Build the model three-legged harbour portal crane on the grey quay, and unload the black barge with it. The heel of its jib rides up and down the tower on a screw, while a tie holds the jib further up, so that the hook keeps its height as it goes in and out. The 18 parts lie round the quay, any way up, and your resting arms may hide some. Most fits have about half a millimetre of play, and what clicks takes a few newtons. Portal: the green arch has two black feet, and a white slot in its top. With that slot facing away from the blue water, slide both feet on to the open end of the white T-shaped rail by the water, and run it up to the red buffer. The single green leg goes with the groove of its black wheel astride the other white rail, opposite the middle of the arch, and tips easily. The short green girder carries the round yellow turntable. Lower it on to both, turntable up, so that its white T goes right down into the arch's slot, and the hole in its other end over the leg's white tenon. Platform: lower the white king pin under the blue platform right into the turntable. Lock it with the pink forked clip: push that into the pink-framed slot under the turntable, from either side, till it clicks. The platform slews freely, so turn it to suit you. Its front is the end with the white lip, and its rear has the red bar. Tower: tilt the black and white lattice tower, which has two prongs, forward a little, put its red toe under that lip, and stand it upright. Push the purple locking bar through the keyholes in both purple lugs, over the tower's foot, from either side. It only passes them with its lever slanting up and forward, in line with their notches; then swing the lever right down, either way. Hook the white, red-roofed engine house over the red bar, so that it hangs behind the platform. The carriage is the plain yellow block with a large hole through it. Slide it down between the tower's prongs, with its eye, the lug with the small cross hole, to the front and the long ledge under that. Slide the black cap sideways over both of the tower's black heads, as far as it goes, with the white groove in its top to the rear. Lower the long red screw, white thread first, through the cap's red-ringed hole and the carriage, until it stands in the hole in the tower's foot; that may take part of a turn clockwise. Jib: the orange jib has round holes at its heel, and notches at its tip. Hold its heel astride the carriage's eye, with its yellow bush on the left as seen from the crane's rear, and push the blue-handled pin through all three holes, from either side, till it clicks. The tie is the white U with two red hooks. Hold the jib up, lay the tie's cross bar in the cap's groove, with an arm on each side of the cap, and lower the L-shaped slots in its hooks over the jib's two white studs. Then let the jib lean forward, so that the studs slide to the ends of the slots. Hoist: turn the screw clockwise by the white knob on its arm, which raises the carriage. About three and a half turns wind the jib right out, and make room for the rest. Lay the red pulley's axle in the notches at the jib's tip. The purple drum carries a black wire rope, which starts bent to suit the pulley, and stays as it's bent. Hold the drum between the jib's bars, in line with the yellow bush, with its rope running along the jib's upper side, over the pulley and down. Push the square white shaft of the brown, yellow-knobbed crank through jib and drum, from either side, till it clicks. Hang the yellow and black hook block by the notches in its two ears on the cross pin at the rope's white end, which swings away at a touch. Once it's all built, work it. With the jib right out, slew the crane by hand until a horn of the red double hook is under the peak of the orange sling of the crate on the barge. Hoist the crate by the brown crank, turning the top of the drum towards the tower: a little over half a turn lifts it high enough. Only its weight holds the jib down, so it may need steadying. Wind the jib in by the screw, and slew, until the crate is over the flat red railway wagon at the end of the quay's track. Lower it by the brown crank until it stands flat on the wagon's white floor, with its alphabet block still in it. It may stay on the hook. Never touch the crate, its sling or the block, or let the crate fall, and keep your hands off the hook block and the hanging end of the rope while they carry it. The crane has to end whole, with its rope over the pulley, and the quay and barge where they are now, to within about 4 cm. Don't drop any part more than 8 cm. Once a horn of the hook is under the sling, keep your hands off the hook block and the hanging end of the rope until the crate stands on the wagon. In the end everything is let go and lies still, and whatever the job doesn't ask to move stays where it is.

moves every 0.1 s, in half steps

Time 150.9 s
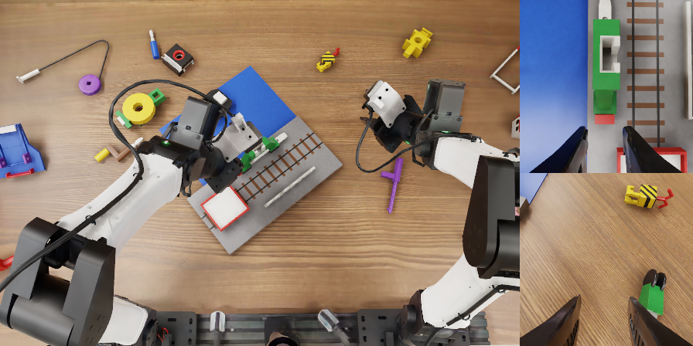C572 R554708356453568557564481574035 L483703325536589527564498423023

R553510518479544517500
R545510515481538513500
R533510510485526509500
R531508508487524507500
R531508508490522505500
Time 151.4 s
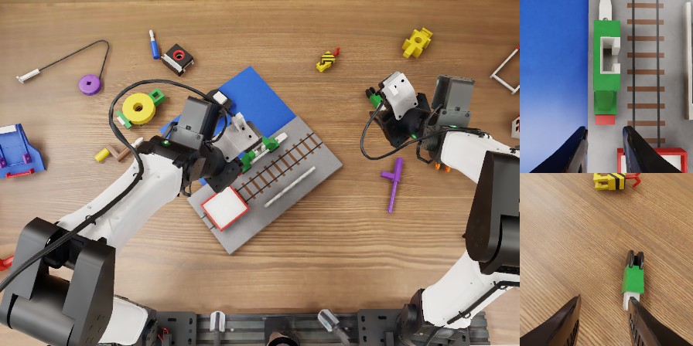C572 R559708358457570558576493564035 L483703325536589528564498423023

R533508508490524505500
R535508511490524505500
R535508509489524507500
R531508508490520505500
R526508506492516501500
